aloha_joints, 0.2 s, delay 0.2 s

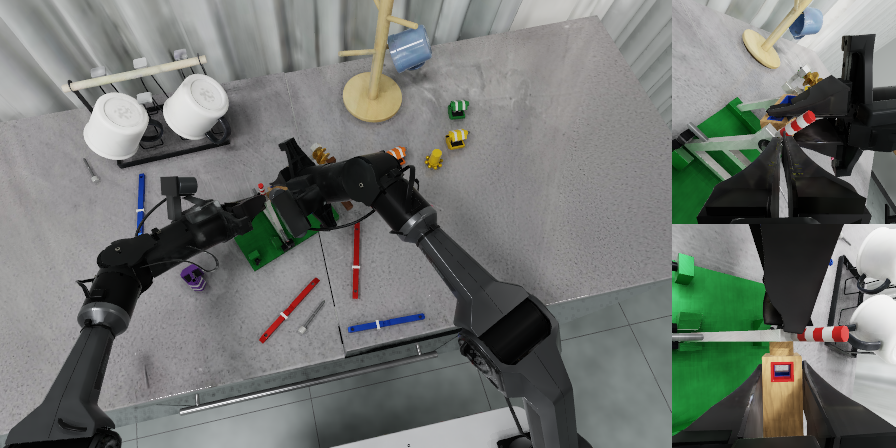R joints 22 128 -122 32 51 -106, 502 23 106, 40 58 -71, 71 30 64, 26. L joints -10 112 -81 -90 49 62, 476 68 122, 46 -82 -34, -49 -55 67, 0. Camera 141 -2 759, 39 -7 -92, -20 -98 -1
[-0.174, 1.961, -1.418, -1.565, 0.862, 1.076, 0.00, 0.392, 2.232, -2.126, 0.556, 0.892, -1.852, 0.26]

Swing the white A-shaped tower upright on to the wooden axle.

[-0.175, 1.961, -1.418, -1.565, 0.852, 1.076, 0.00, 0.393, 2.232, -2.127, 0.556, 0.892, -1.852, 0.41]
